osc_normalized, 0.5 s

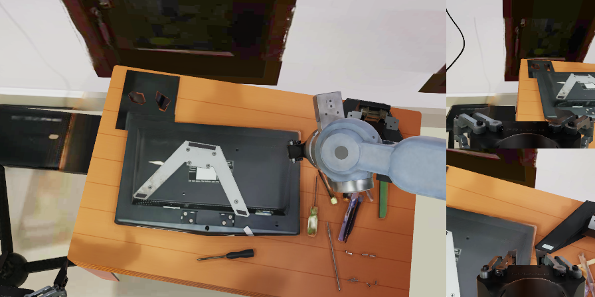R 453 -158 91, 30 6 -95, 3 -100 -6, 31. L 292 327 188, 78 -22 -59, -25 -97 4, 103. Camera 153 29 1135, 29 -3 -96, -12 -99 0

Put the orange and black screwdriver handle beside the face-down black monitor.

[-0.223, -0.395, -0.012, -0.040, 0.133, -0.327, 0.42, 0.000, 0.000, 0.000, 0.000, 0.000, 0.000, -1.00]
